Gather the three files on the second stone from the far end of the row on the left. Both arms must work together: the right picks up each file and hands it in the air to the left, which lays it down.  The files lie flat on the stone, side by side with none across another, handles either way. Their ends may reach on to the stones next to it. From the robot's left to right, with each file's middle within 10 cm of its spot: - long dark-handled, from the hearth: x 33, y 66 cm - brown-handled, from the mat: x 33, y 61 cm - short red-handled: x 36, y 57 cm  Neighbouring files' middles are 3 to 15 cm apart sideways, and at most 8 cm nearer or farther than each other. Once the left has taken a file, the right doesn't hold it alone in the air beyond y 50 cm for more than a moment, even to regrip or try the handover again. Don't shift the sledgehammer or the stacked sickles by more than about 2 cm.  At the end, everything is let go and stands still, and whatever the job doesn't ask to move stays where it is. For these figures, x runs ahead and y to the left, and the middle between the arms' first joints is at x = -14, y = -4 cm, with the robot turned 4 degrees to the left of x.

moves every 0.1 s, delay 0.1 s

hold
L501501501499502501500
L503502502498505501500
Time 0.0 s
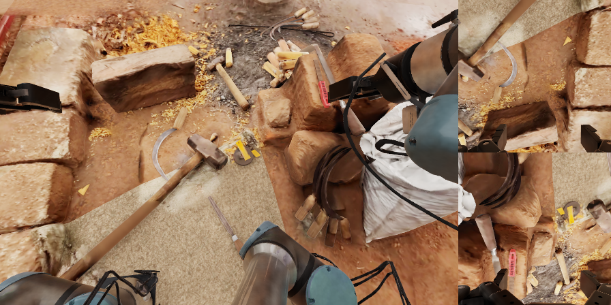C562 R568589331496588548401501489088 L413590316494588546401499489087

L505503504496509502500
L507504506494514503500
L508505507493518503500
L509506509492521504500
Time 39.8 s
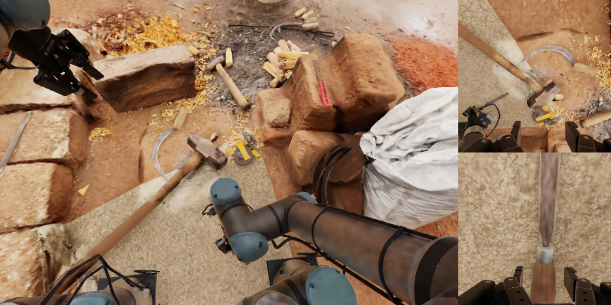C562 R522705264522591465585500553054 L428604343547588501498500600056

hold
hold
R501500500500500500460
R501500500500500500460
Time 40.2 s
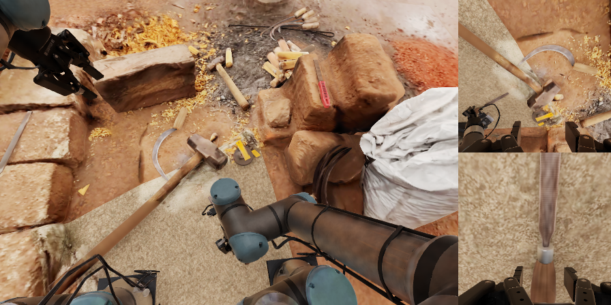C562 R522706264522591465585500553054 L428604343547588501498500600056

R501500500500500500460
hold
R500500500501500500460
R500499500501500500470
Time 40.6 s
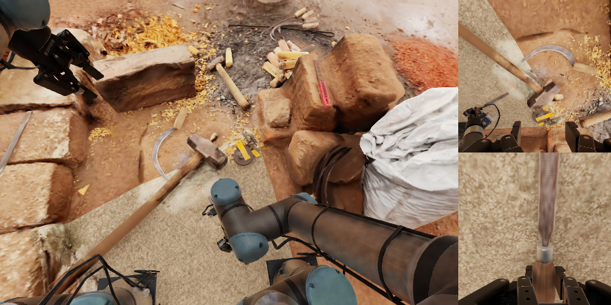C562 R522706264522591465585500553030 L428604343547588501498500600056

R500499500501500500470
R500499500500500500470
hold
hold
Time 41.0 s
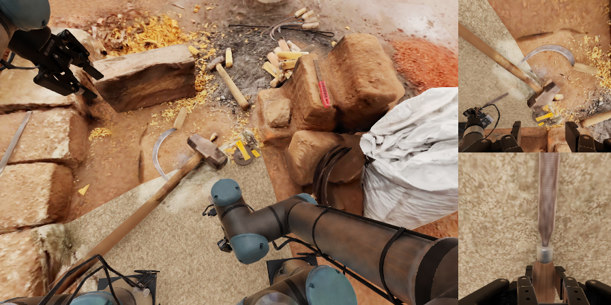C562 R522705263522591465585500553030 L428604343547588501498500600056

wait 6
R499489500
R500478500
R493459506501504500490
R487443512501509500490
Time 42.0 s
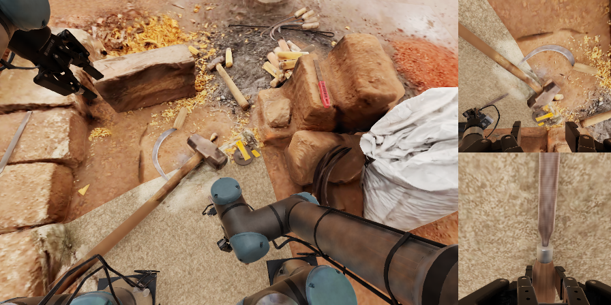C562 R522702264522591465585500553030 L428604343547588501498500600056

R477440521501517500490
R470442529501523500490
R464447534501528501490
R461451538501531501490
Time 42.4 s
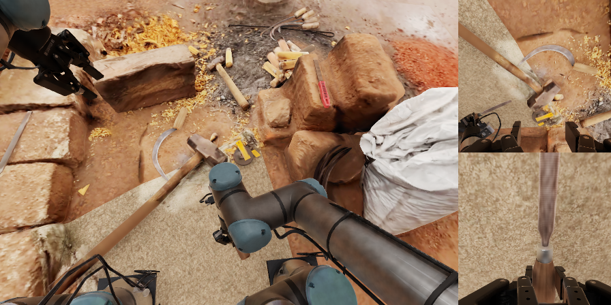C562 R516688269517592463591500540030 L428604343547588501498500600056

R459454540501532501490
R458455541500532500490
R457456541500533500490
R457457541500533500490
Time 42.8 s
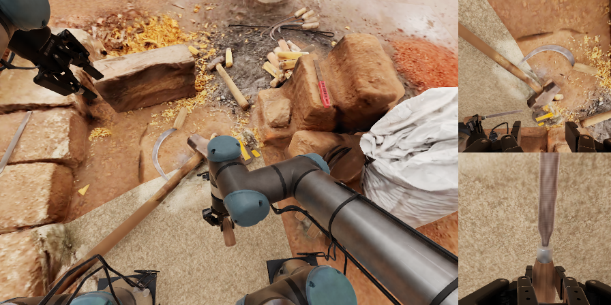C562 R508679278507592462598500518030 L428604343547588501498500600056

R457457542500533500490
R457457542501533500490
R457457542501533500490
R457457542501533500490
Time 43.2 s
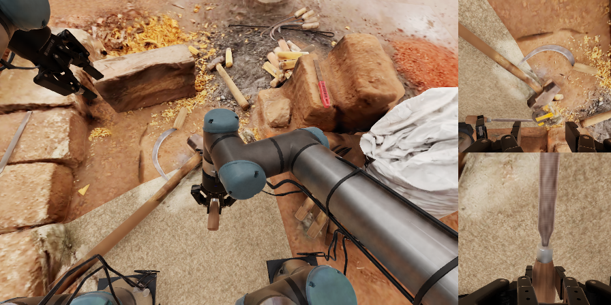C562 R497668288496592461600500491030 L428604343547588501498500600056

R457457542500533500490
R457457542500533500490
R457458542500533499490
R457458542500533499490
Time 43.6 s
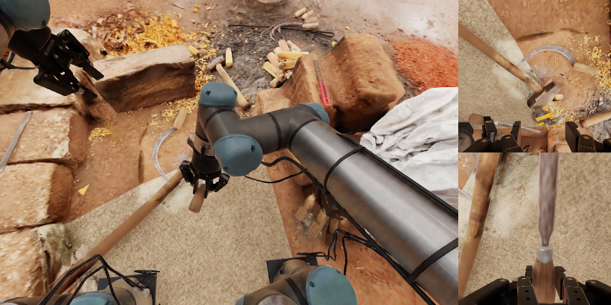C562 R487658298486592465593500464030 L428604343547588501498500600056

R457458542500533499490
R457457542500533499490
R457457542500532500490
R456457542501532500490
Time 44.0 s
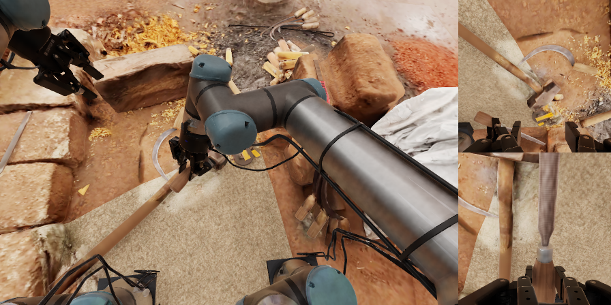C562 R476646310477593471578500437030 L428604343547588501498500600056

R456457543501532500490
R456458543501533499490
R456458543501533499490
R457458543500533499490
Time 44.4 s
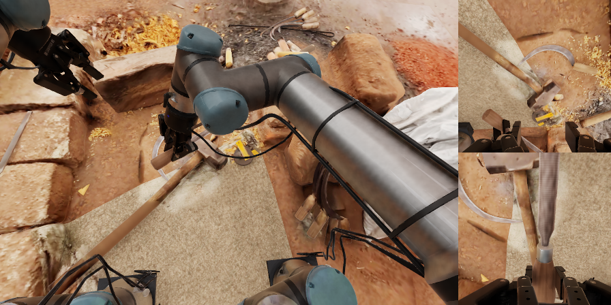C562 R466636320470593479558500419030 L428604343547588501498500600056

R457458543500533499490
R457457543500533500490
R457457543500533500490
R457457543500533500490
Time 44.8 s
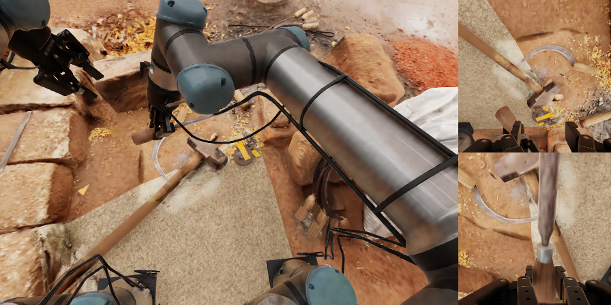C562 R455625331466593488534500406030 L428604343547588501498500600056

R459460541500531499490
R461462539500530499490
R471472529500522499490
R480482519500515500490
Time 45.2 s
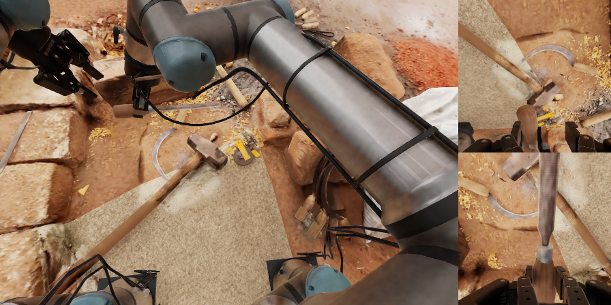C562 R447617339465593496512500401030 L428604343547588501498500600056

R488490511500508500490
R494496506500504500490
R497499503
R499500502
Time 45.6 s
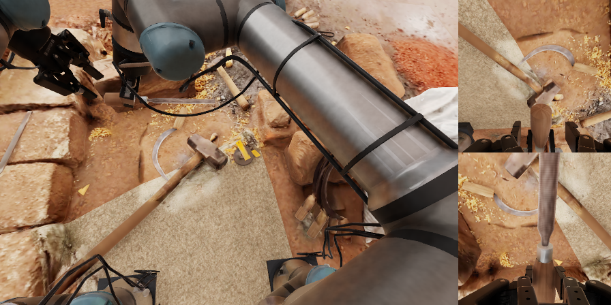C562 R443613343464593499502500400030 L428604343547588501498500600056

hold
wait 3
R496495500
R493488499
R489481499
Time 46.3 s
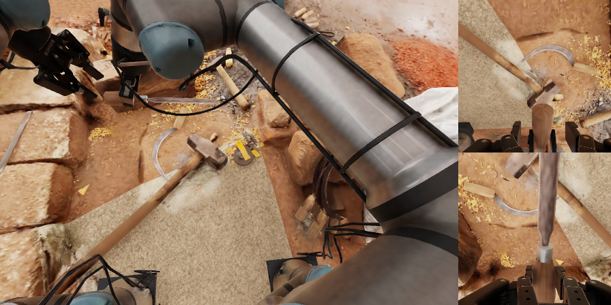C562 R443613343465594499502500400030 L428604343547588501498500600056

R486476498
R484473499500499500490
R484471499
R488478499
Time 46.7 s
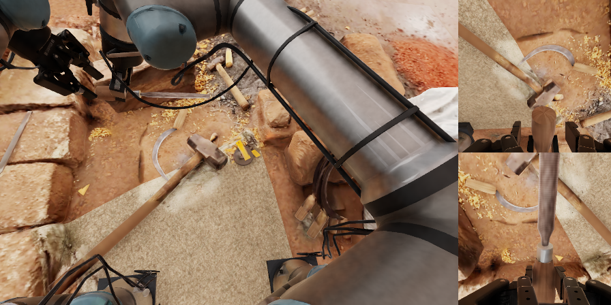C562 R439607343465594499502500400030 L428604343547588501498500600056

R492485499
R495492499
R498496499
R499498499
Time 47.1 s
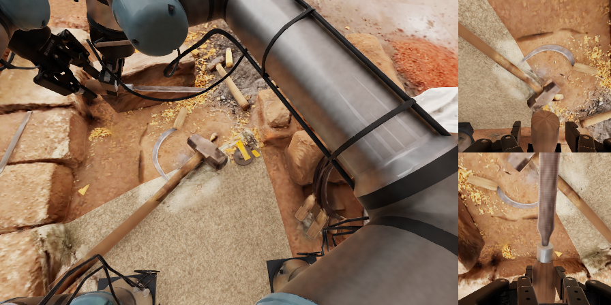C562 R437603343465594499502500400030 L428604343547588501498500600056

hold
hold
hold
L500500500500500500460
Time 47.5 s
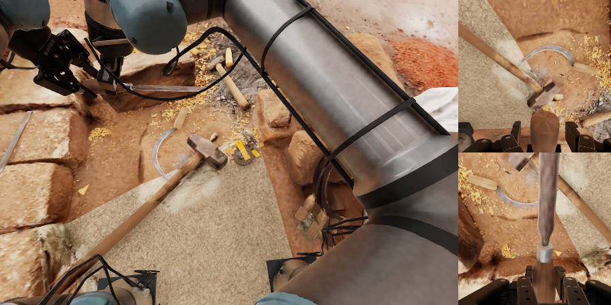C562 R437603343465594499502500400030 L428604343547588501498500600056

L500500500500500500460
L500500500500500500460
hold
L500500500500500500460
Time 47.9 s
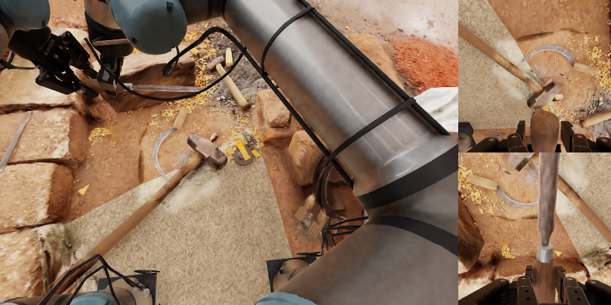C562 R437603343465594499502500400030 L428604343547588501498500600040

L500500500500500499466
L500500500500500499466
L500500500500500499466
hold
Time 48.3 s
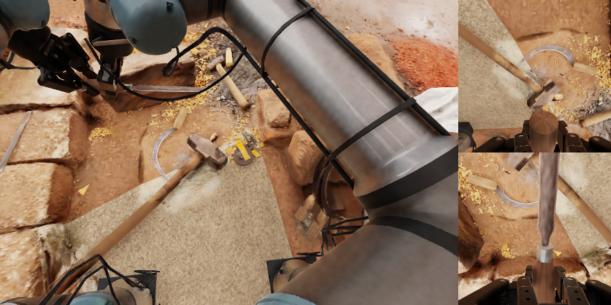C562 R437603343465594499502500400030 L428604343547588501498500600034

hold
hold
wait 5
R501501501500500500514
R501500501500500500510
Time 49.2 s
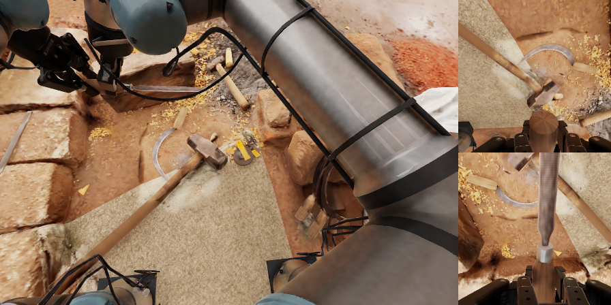C562 R437603343465593499503500400030 L428604343547588501498500600034

R503494501500500500510
R506487501500500500510
R511474501500500500510
R514461501
